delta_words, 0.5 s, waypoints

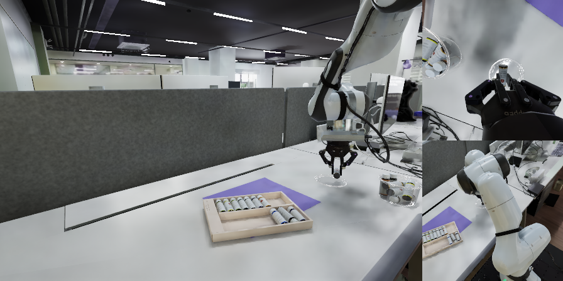R 505 330 799, 4 100 -6, -87 6 49, 24. Camera 383, -1 23 97, 100 3 0

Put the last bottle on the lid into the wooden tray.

R left 163 up 14 near 127 ccw 18 tipleft 1 close 23
